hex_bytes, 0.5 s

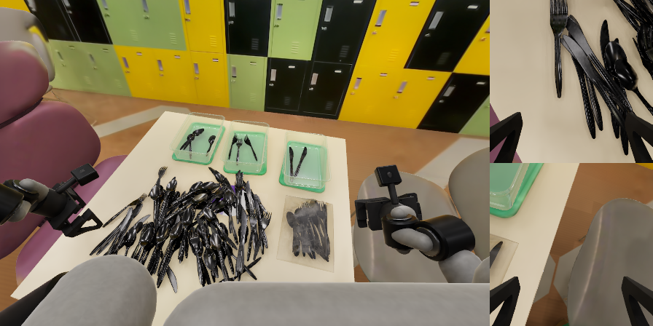R 345 523 358, 14 66 74, 98 -22 1, 89. L -394 538 334, 25 92 30, 76 0 -65, 89. Base. Camera 637, 0 72 70, 100 -1 0

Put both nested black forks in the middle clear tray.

80080080080080080002380080080080080080002593A7B17EB
